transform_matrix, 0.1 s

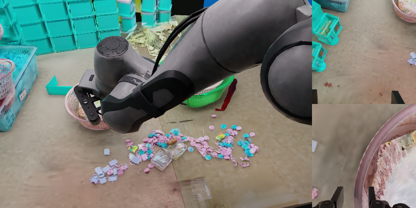R 640 63 74, 27 9 -96, 91 31 28, 34. L 346 352 382, 45 0 -90, -3 -100 -1, 88. Camera 60 45 712, 69 -15 -71, -22 -98 0
right matrix: -0.327 0.906 0.270 0.640 0.945 0.315 0.090 0.063 -0.004 0.284 -0.959 0.074; gripper: 0.034
left matrix: 0.895 -0.033 0.446 0.346 -0.034 -0.999 -0.005 0.352 0.446 -0.011 -0.895 0.382; gripper: 0.088

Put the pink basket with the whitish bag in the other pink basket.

right matrix: -0.311 0.908 0.279 0.644 0.950 0.297 0.094 0.068 0.002 0.294 -0.956 0.069; gripper: 0.000
